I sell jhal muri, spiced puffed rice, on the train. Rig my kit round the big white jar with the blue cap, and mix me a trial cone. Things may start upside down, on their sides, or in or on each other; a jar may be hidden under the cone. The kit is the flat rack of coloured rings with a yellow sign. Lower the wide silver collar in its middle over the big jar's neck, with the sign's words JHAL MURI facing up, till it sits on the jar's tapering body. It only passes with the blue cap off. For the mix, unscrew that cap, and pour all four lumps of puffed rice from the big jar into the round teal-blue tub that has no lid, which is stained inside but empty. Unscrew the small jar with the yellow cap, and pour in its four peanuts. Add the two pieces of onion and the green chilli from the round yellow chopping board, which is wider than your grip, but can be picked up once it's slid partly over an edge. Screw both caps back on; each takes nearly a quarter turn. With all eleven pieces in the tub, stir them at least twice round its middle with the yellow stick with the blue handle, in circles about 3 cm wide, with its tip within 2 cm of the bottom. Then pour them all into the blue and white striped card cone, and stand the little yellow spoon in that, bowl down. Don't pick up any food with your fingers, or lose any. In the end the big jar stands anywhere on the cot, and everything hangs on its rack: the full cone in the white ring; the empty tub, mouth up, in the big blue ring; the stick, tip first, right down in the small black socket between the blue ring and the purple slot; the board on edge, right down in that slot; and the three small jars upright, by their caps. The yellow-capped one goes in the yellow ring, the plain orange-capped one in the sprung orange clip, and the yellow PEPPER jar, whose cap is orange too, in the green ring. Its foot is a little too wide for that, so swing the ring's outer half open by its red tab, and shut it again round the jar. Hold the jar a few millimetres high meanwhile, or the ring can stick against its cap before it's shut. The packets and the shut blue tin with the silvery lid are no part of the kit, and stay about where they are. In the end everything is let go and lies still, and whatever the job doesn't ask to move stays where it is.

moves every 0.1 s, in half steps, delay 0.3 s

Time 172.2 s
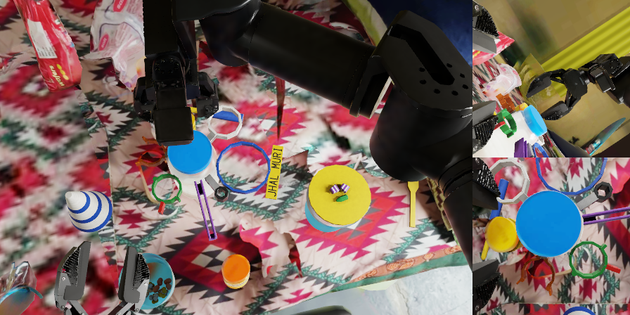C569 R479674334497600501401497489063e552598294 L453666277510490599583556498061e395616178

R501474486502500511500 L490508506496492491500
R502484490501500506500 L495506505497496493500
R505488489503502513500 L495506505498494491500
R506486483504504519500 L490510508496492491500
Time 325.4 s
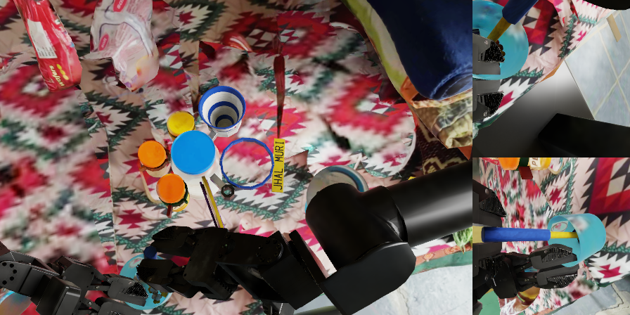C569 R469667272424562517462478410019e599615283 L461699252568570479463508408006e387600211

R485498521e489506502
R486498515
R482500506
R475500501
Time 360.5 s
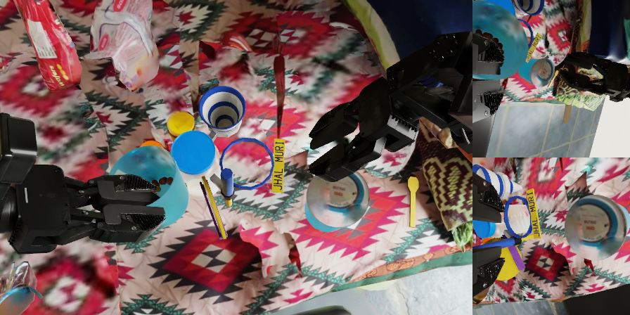C569 R534653306447584493484482403031e630589266 L479632283578560517536479409006e383582204

R520500502499514494500 L514488520497488497494
R522500501497516493500 L517492524495484497494
R526500502495516493500 L521492525495484497494
R526500504497516493500 L521492525495484497494
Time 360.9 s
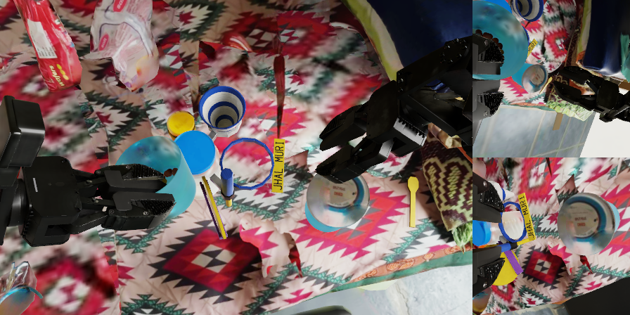C569 R537653306450586497474482405031e631588265 L482630287577559523545475414006e384582208

R518498504499510496500 L515492516497492497494
R518498502499510496500 L513494515497492495494
R522500503497514493500 L515494524497486495494
R526498504498518491500 L521494525495484495494
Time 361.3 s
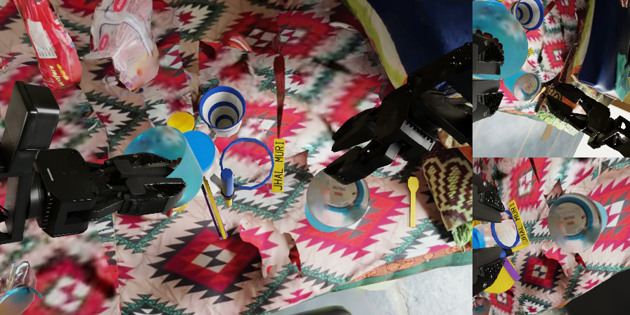C569 R542653306453588500465481408031e632587265 L485630291576559528553471420006e384582211

R524498503498518491500 L523496524493484496494
R516498504499510496500 L515496514495492497494
R518498504499510496500e505484495 L516496512497492495494
R522498503497512493500e505482495 L516496522495486497494
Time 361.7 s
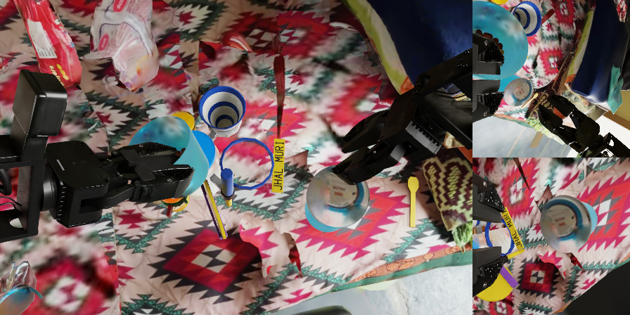C569 R545653306457590503455481413031e632587264 L487629296573558535560468427006e385583214

R524500503497516493500 L522498521493484496494
R524500503497516493500 L523496524495486495494
R518500502499510496500 L517496516497490495494
R518500502499510496500 L517498516495490497494
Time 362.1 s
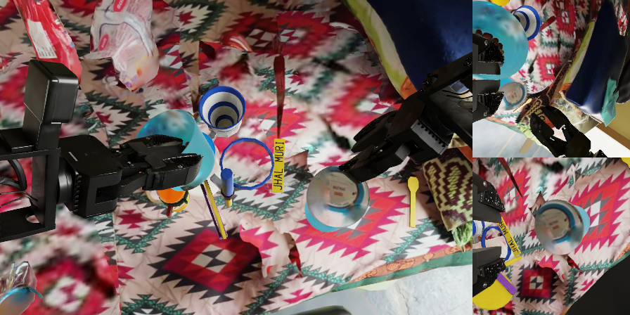C569 R549653306462592505446482418031e633584264 L490629300570559540567463435006e386583218

R520500501497514493500 L517498522495486497494
R522500503497516493500 L521496525495486495494e511518525
R522498503497514493500 L521498523493486494494e511518525
R518498502499512496500 L520494521495488495494
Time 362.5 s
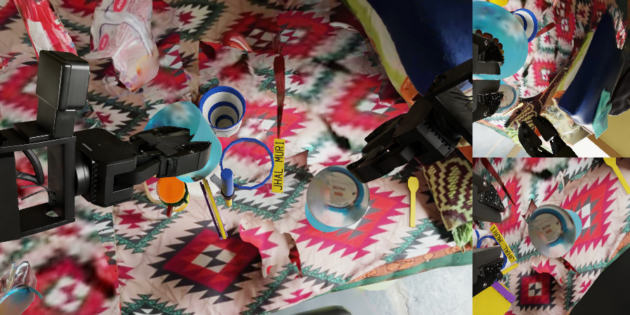C569 R552653306465593507439483422031e633584263 L492629304568559544571461442006e387584221

R518500502499512496500 L520494521497488497494
R520500501497514493500 L519496523495486497494
R520500501497514493500 L521498523493486494494
R520500502497514493500 L521498523495486495494
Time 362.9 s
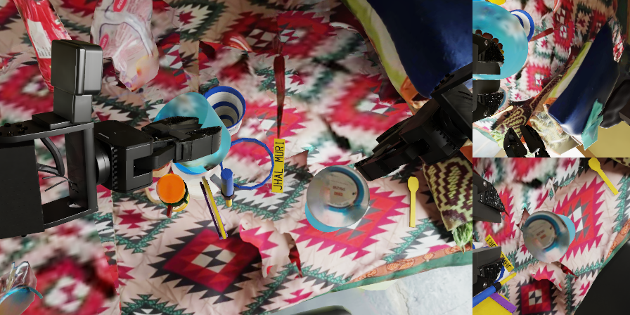C569 R556653306470595508432485429031e634583262 L495629308565559548576457451006e389587226

R518500502499514496500 L520498521495488497494
R518500502499514496500 L520498519495488497494
R520502501497512493500 L519496525495486495494
R520504501497512493500 L521498523495486495494
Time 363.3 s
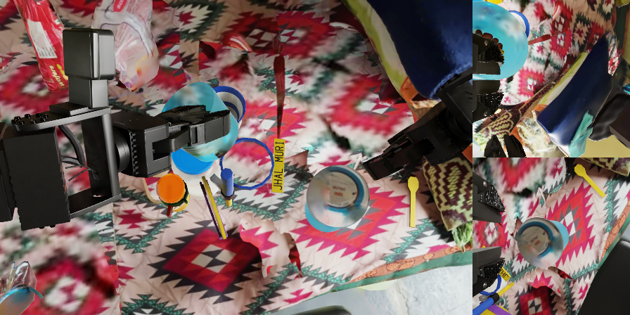C569 R560653306475596509424487436031e634583261 L498629313560560552580454461006e391588231

R520502502497514495500 L521498523493486496494
R518502500497514495500 L520498521495488497494
R518510500499514494500 L519496523495488497494
R518516500499514494500 L519498523495486497494
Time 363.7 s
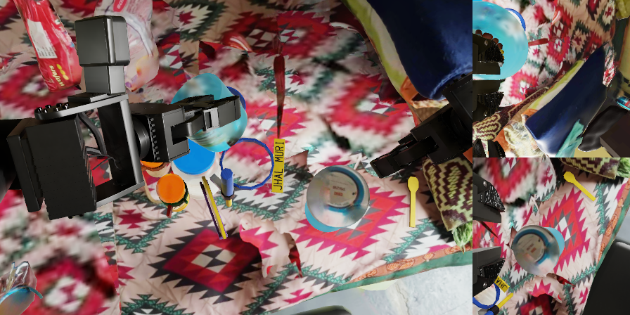C569 R564654306480598510418489444031e635583259 L501629318556561556582451472006e394590236

R519520496497514495500 L521498523495486495494e522522528
R521520497495514495500 L521498523495486495494e525522526
R519518496495512495500 L520496521495488495494
R517522498497510495500 L520494519495490495494
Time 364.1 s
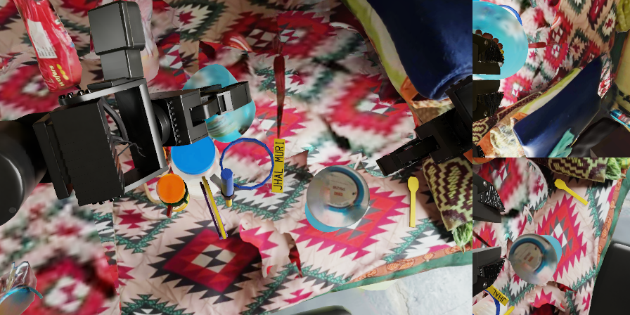C569 R568656306486598511412492453031e636583257 L504630324550563559584448483006e398592241

R517526498499510496500 L518496520495488497494
R517528498497512495500 L518494520497488497494
R513526495497512495500 L518494519497490495494
R515526497497510495500 L516496518495490495494
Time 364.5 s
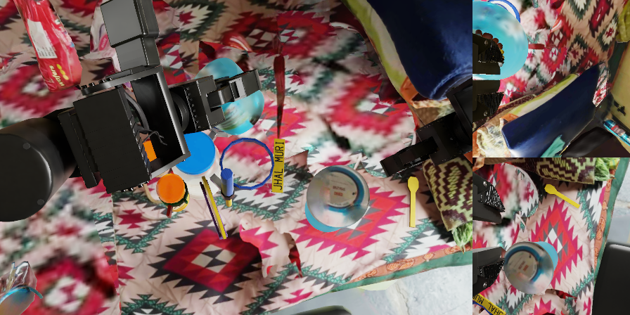C569 R571660306489599510409494460031e637583256 L506630327547564561584446492006e402594245

R517528496497510495500 L516496518495488497494
R513518499499508496500 L513494513498492498494
R513518497499508496500 L514496511498494498494
R513522497499508496500 L513498517497490497494
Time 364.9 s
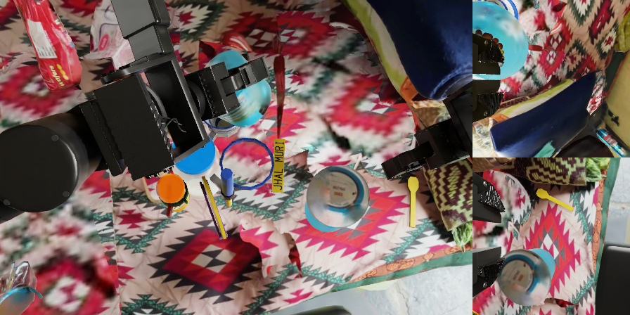C569 R574665306494599509405497468031e637584255 L509630332542565563583445502006e406596250

R515528495497510495500 L516496518497490497494
R515528497497510495500 L517496516497490497494
R517528498497510495500 L514496518497490497494
R515528497497510495500 L516498518495490495494
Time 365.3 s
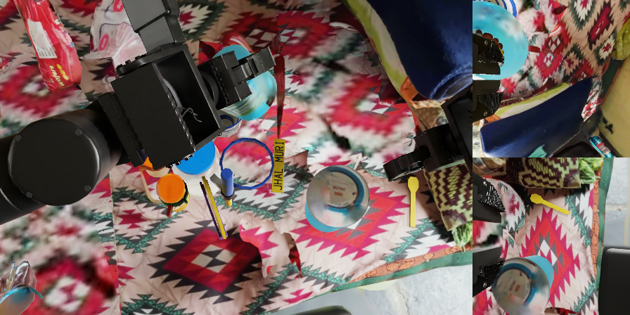C569 R576669306497600509404499473031e637584255 L511630334539566564583444507006e410597253

R511522498498508498500 L513498513497492497494e524514514
R511522498498508498500 L514500511497492497494e524516512
R515524499497510495500 L513500513497490495494
R517528498497510493500 L513502515497488497494
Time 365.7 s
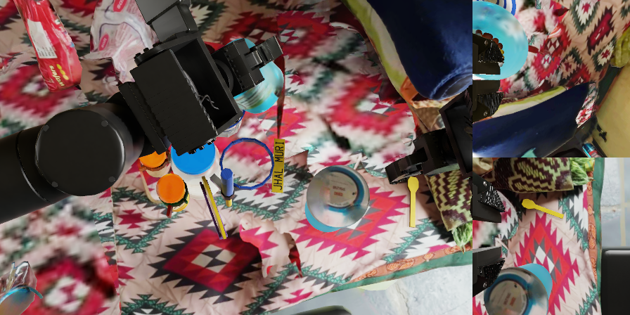C569 R579674306501600507402502481031e637585255 L513630338535568565581443516006e415598256

R513528497497510495500 L513502515497488497494
R515528497497510495500 L515504514497490497494
R515528497497510495500 L513506513497490497494
R513522497498508498500 L510504510497492497494
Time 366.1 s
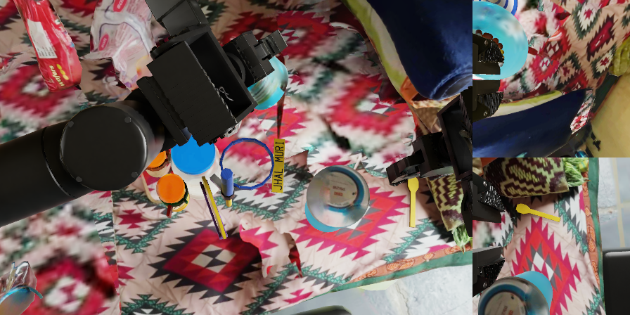C569 R582679306504600506401505487031e637586255 L514631341531569565579443523006e419600259

R513522499498508498500 L508508508497492497494
R515524499497510495500 L508512508497490497494
R515528497497510495500 L511516507497490497494
R513528497497510495500 L511516507497490497494
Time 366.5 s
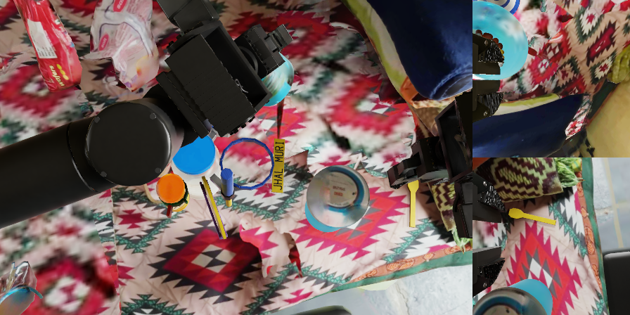C569 R585684306507600504400507494031e637588256 L516633343528570565576442530006e424602261

R515526497499510496500 L508516508497490497494
R513524497499510496500 L509514506497490497494
R511522496497508495500 L509512506497490497494
R507514497 L507504504
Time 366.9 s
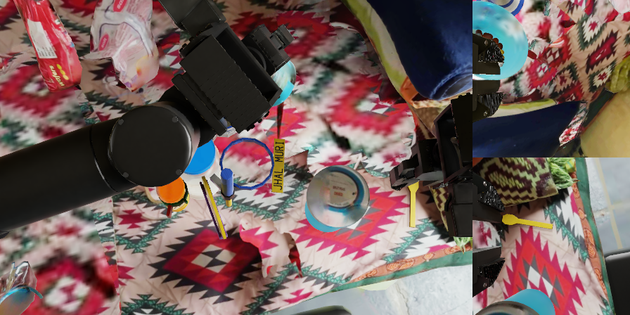C569 R588689306511599503401511501031e636589257 L517636345524572565572442537006e427603262

R506512499498504500500 L505504503498496498494
R508514500498506498500 L505508503498494498494e509490506
R509516498498506498500 L507510504498494500494e510490508
R507516497498506498500 L507506504498496500494
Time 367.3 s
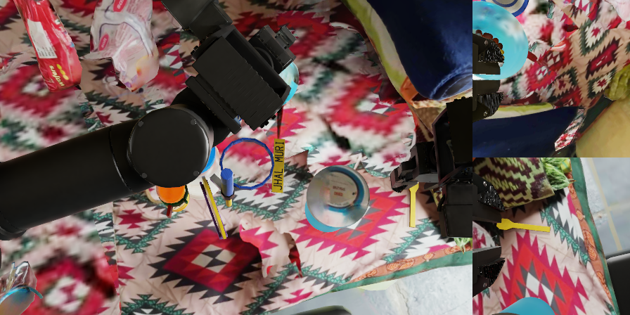C569 R589692305513599501401513505031e636590257 L518638346521573565570442542006e430604263

R507514497 L505502505498496498494
R504512499500504498500 L503504503498496498494
R506512499 L506506501498496498494
R504510499498504500500 L506506501498496500494
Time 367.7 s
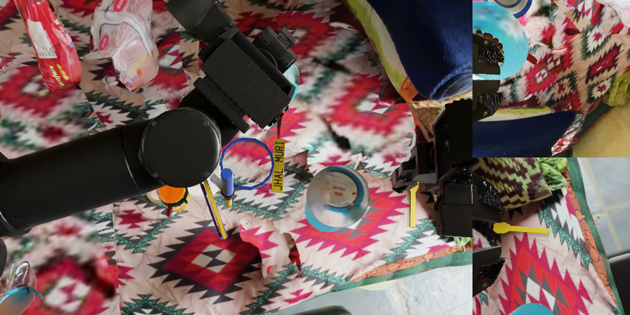C569 R591695305515599500401515509031e635591258 L518640347519574565568442545006e432604264

R505510497 L506504501500496500494e509488506
R504510499498504498500 L506504501500496498494e506488508
R504510499 L506500501
R504510499498504498500 L506500501500496498494
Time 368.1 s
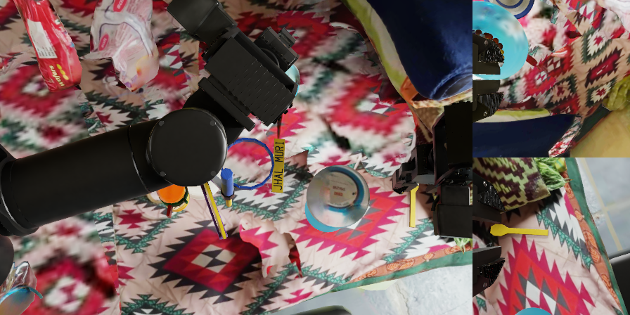C569 R592697305515599499402515511031e635592258 L518643347517575564566443549006e433604265

R506510499 L505500503
R505510497500504500500 L505502503498496500494
R505510497500504500500 L505504503
R507510497498504498500 L506504501498496498494
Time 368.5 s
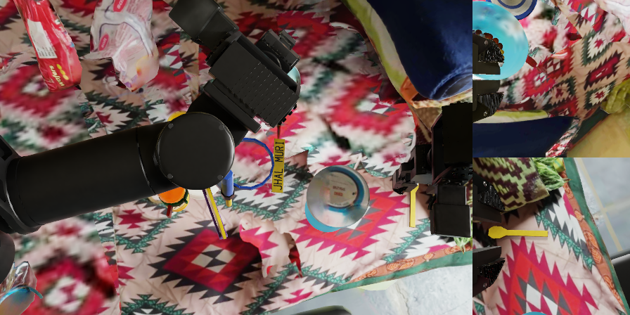C569 R593698305517599498402517514031e635592259 L519643347516575565564442550006e434603265

R504508499 L504504501
R500504500 L504502499e503488505
L504498501e501486504
L504494501
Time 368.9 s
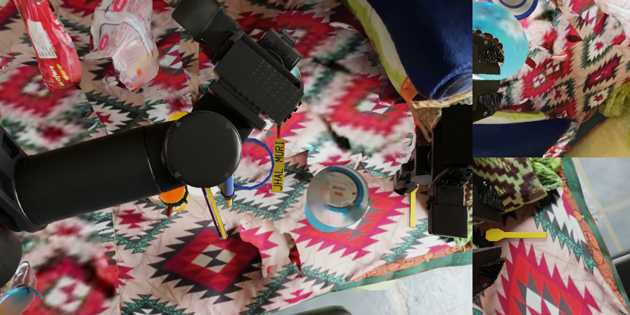C569 R594700305518598497403518516031e634593259 L519645348515575564563443553006e436603266

L504492501
L504494501
L504494501
L504494501
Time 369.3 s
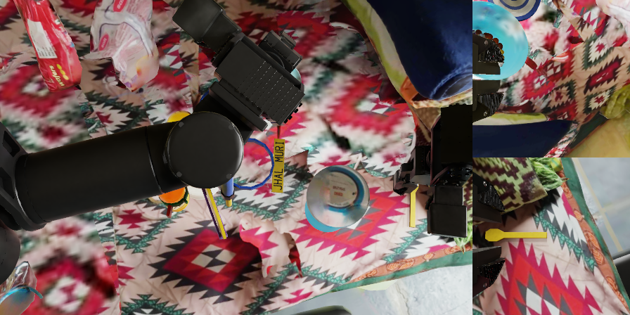C569 R594700305518598497403518516031e634593259 L519645348515576564563443553006e436603266

L504494501
L504494501
L504494501
L502496500
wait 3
L488500497502502484494
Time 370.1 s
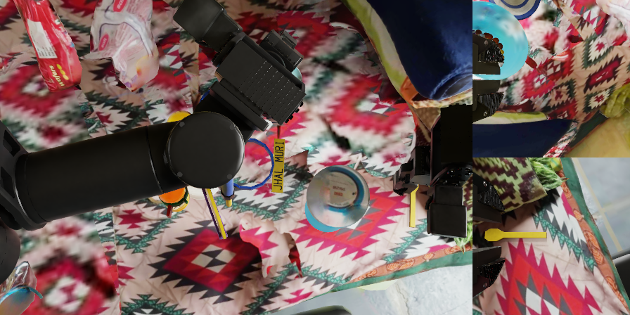C569 R594700305518598497403518516031e634593259 L519645348515575564563443553006e433604265

L475500492505502468494
L457512490502500464494
L464514488500500463494
L467510491502500466494
L469508491503500468494
L471510493503500470494
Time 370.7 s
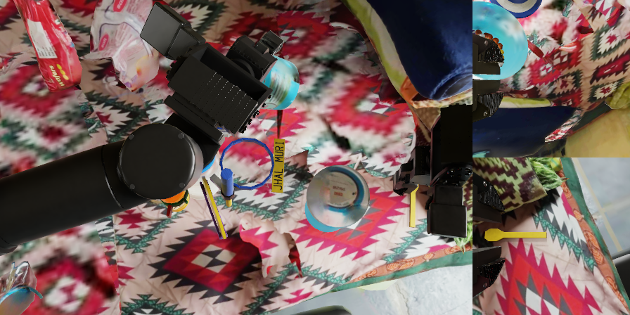C569 R594700305518598497403518516031e634593259 L515644347534567566548427549006e424610257

L471510493501498469494e468542443
L473508494500498473494e475536449
L477510495501498476494
L480508496501500480494
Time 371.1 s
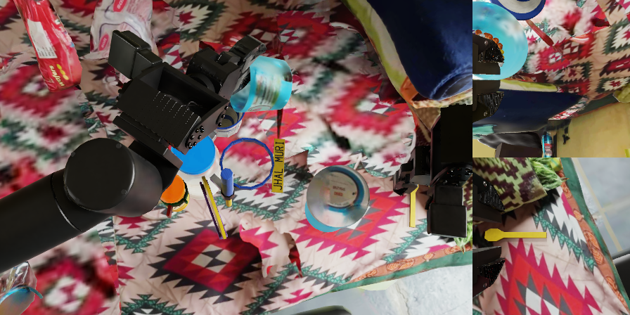C569 R594700305518598497403518516031e634593259 L510644346548555568530416546006e415617247

L480510496500500482494
L480506498502498482494
L478510497500498482494
L480510496500500482494
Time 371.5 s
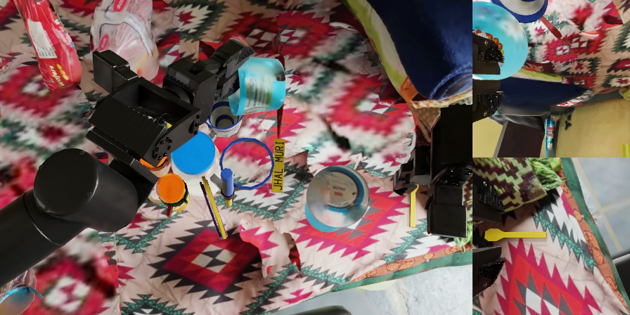C569 R594700305518598497403518516031e634593259 L507644345556547569518412545006e411621240

L480510498502500482494
L480510498502500482494
L480512496500498484494
L480510498500498484494e502524472
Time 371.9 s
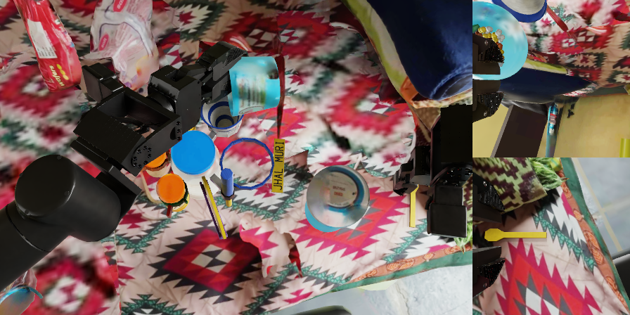C569 R594700305518598497403518516031e634593259 L504644345562536570504410542006e409624234

L482508496500500482494e505526470
L482510498501500480494
L484508496501500480494
L482510496502498482494
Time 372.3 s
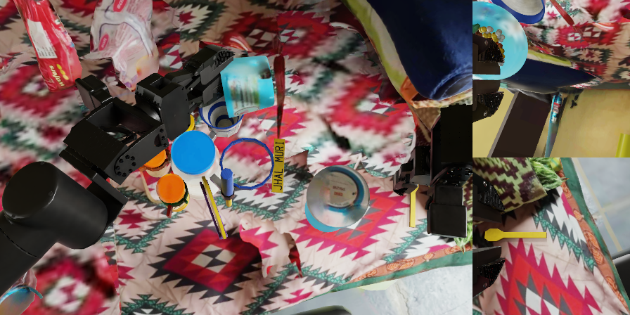C569 R594700305518598497403518516031e634593259 L501645344565528570494409542006e408626230

L482510496502498482494
L482512496500500482494e515526479
L482512498500500482494e519530478
L484510498500500482494
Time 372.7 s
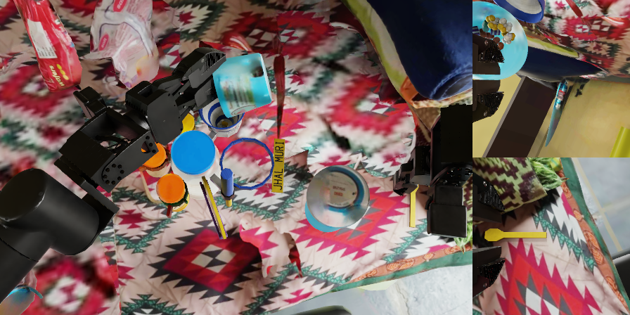C569 R594700305518598497403518516031e634593259 L498645344569516571480410539006e409630226

L486510497500500482494
L486508497502500482494
L487510495502500482494e526528485
L486510497501500480494e530530486
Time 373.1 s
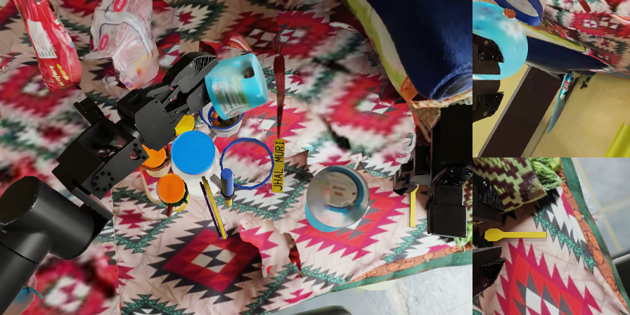C569 R594700305518598497403518516031e634593259 L495646344570506571469413538006e412634223

L486510497501498480494
L486510497500498484494
L488508497501500486494
L492506498500500490494e526520496
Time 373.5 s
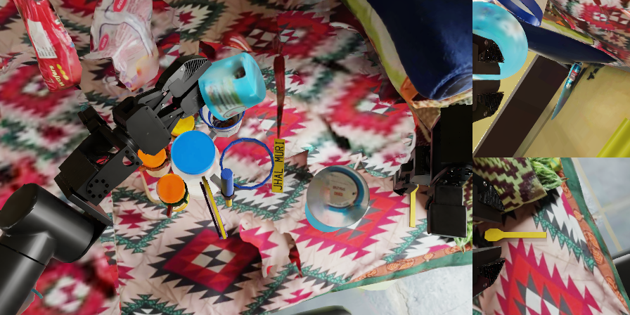C569 R594700305518598497403518516031e634593259 L492647343570495571457417536006e415638221

L496506499499500494494e526520492
hold
L498504498
hold
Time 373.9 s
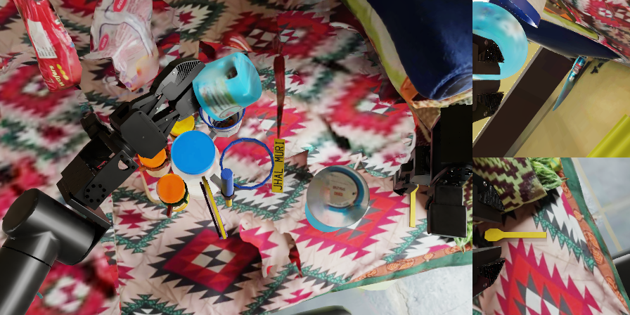C569 R594700305518598497403518516031e634593259 L491647343570489571451420536006e418640221

L501504496
L500504498
L500504498
L500504498
L500504498
L500504498
L501502496
L501502496
hold
L500504498
L500504498
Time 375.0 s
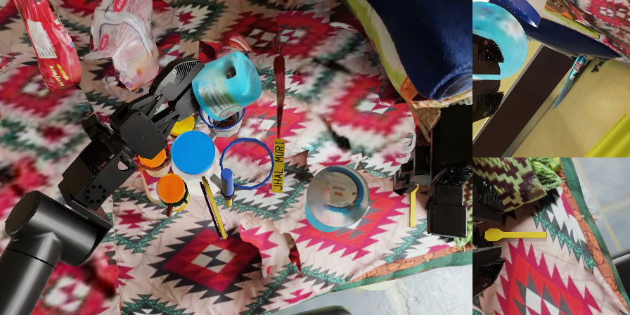C569 R594700305518598497403518516031e634593259 L491647343570489571451421536006e420641221

L500504498
L500504498
L500504498
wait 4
L512494501498500516494
L522490503495500532494
L526480502496500536494
L526478502497502538494e493494503
